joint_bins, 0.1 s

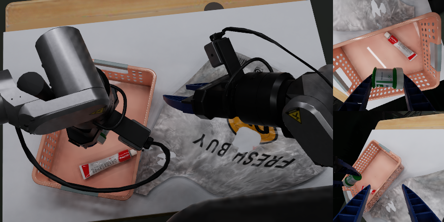R joints -16 -28 19 -112 127 -64 101, 387 -25 166, 38 66 -65, 43 -75 -51, 62. L joints -74 53 -81 -104 -105 -74 -37, 346 143 135, 0 3 -100, -85 53 1, 54. Camera 127 33 920, 29 -3 -96, -11 -99 0

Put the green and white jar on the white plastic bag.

128 128 128 128 128 128 128 157 134 130 135 132 135 137 118 109
